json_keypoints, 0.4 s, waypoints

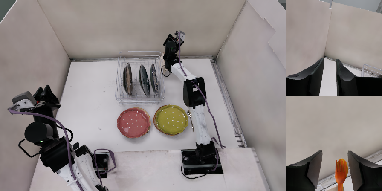R 705 -211 224, 94 -35 2, -33 -89 -31, 50. L 179 370 468, 90 33 30, 28 -94 18, 22. Camera -163 12 968, 52 -1 -86, -3 -100 -1
{"right": {"points": [592.6, -168.4, 221.6, 716.5, -179.3, 235.0, 693.4, -242.0, 213.5]}, "left": {"points": [71.3, 330.4, 432.7, 185.0, 349.6, 472.2, 173.0, 389.6, 464.5]}}

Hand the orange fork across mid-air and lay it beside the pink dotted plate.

{"right": {"points": [598.6, -170.4, 199.6, 722.7, -182.0, 209.8, 698.5, -244.9, 189.4]}, "left": {"points": [71.3, 330.4, 432.6, 184.8, 350.0, 472.1, 173.0, 389.3, 464.5]}}
